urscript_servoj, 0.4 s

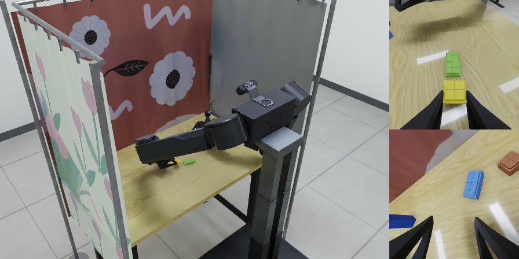R joints -19 7 32 -92 -51 -50 28, 514 -78 89, 78 18 -60, -24 -80 -55, 56. L joints 59 -29 -94 48 1 -56 53, 434 145 43, -24 -84 -49, -96 28 -2, 30. Camera -789 1011 1269, 64 -52 -56, -64 -77 0
servoj([-0.3318, 0.1233, 0.5644, -1.6101, -0.8928, -0.8649, 0.4895]) # right
rq_move(113) # right
servoj([1.0351, -0.5024, -1.6461, 0.8307, 0.0250, -0.9812, 0.9192]) # left
rq_move(178) # left

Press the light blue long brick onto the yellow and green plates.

servoj([-0.4422, 0.0255, 0.6854, -1.4092, -0.7055, -1.0634, 0.4118]) # right
servoj([0.9960, -0.4532, -1.6468, 0.7683, 0.0302, -0.9683, 0.9226]) # left
rq_move(255) # left
